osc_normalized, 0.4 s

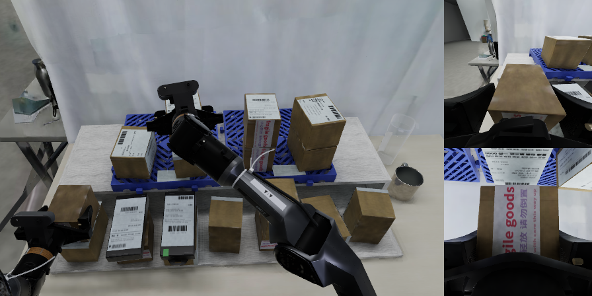R 458 77 346, 86 13 -50, -15 99 0, 76. L 315 366 170, 97 -1 -26, -1 -100 0, 100. Camera -131 0 828, 71 -1 -71, -2 -100 0

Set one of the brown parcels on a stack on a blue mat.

[0.029, 0.011, -0.127, -0.003, 0.013, 0.002, -0.20, -0.001, 0.001, -0.050, 0.000, 0.000, 0.000, -1.00]
